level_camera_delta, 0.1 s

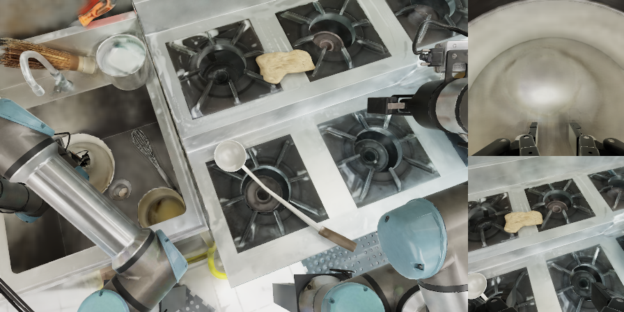R 312 546 309, -2 86 50, 100 0 4, 88. L -597 1252 408, -6 99 12, 90 0 43, 40. Camera 1318, 1 94 35, 100 -1 0

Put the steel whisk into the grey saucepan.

L500495500500500500499
